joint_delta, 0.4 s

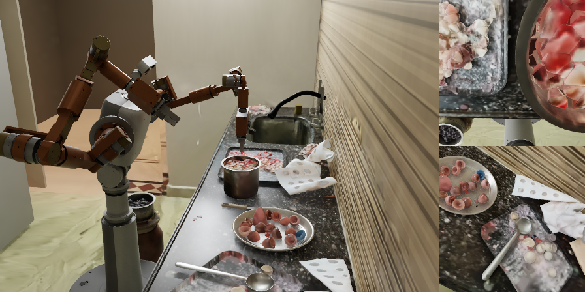R joints 148 24 -51 -116 117 106 24, 274 -522 456, 79 -1 -61, 30 -86 41, 84. L joints -39 82 -4 -75 -110 94 -84, 453 22 189, 0 0 -100, -2 -100 0, 84. Camera 539 -1711 817, -10 93 -34, 99 11 0

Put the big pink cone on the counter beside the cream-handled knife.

R455508518513494494493500 L501500499500500500499500
